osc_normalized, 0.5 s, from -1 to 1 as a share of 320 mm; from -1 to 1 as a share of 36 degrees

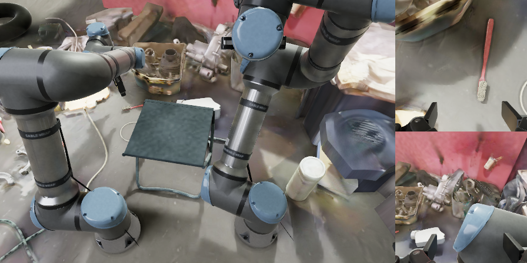R 271 -177 561, 79 -21 -58, -18 -98 11, 88. L 614 294 99, 3 -8 -100, -90 -43 0, 87. Camera -341 -3 971, 63 -4 -78, -4 -100 2

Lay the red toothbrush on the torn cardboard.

[0.000, 0.000, 0.000, 0.000, 0.000, 0.000, -1.00, -0.029, -0.010, -0.038, 0.034, 0.022, -0.073, -1.00]
